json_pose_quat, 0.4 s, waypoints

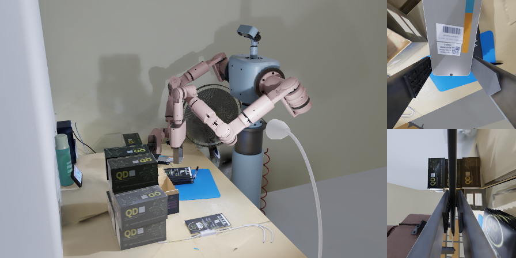R 590 35 144, 47 88 0, 1 0 -100, 10. L 469 148 153, 1 -1 -100, -53 -85 0, 63. Camera 947 1676 890, -32 -88 -34, -94 34 0
{"right": {"position": [0.590, 0.035, 0.144], "rotation": [0.687, -0.685, 0.170, -0.174], "gripper": 0.010}, "left": {"position": [0.469, 0.148, 0.153], "rotation": [0.001, 0.961, -0.277, 0.004], "gripper": 0.063}}

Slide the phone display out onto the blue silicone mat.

{"right": {"position": [0.591, 0.034, 0.141], "rotation": [0.685, -0.686, 0.171, -0.176], "gripper": 0.000}, "left": {"position": [0.439, 0.183, 0.139], "rotation": [0.002, 0.873, -0.487, 0.004], "gripper": 0.058}}
